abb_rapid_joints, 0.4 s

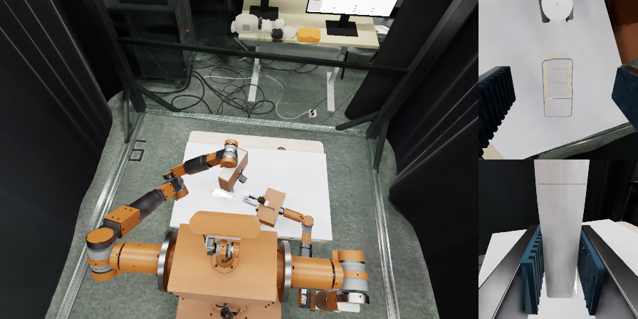R joints 93 -94 -85 -91 80 77 -85, 360 -49 149, 33 94 -10, 95 -33 1, 19. L joints -142 -108 150 -97 -52 125 23, 382 8 256, -3 -5 -100, -91 42 1, 65. Camera -145 -43 1354, 51 3 -86, 8 -100 1
T_ROB_R: MoveAbsJ [92.6,-93.5,-84.5,-91.4,79.6,77.1,-85.4], vmax, fine, tool0;
T_ROB_R: g_MoveTo 19.0;
T_ROB_L: MoveAbsJ [-142.3,-107.5,150.3,-97.2,-51.6,125.3,23.4], vmax, fine, tool0;
T_ROB_L: g_MoveTo 64.9;

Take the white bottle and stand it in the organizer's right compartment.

T_ROB_R: MoveAbsJ [91.7,-94.6,-84.2,-89.2,82.4,76.9,-88.8], vmax, fine, tool0;
T_ROB_R: g_MoveTo 17.0;
T_ROB_L: MoveAbsJ [-140.4,-115.6,154.9,-90.8,-45.8,125.8,22.2], vmax, fine, tool0;
T_ROB_L: g_MoveTo 56.3;
